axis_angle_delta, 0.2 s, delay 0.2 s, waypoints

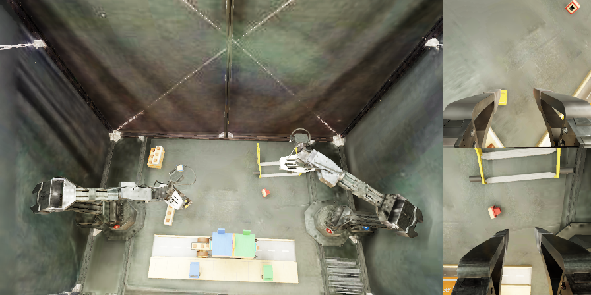R 168 -271 253, 22 3 -97, 4 -100 -2, 31. L 75 174 99, 19 -58 -79, -62 -70 36, 46. Camera -224 7 1240, 44 1 -90, 3 -100 0

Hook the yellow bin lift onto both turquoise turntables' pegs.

right position: 6.2 -4.7 -0.4; rotation: -0.30 0.79 -0.53 0.9; gripper: 2.5
left position: 3.8 0.5 0.1; rotation: 0.42 0.65 0.63 12.9; gripper: 4.6
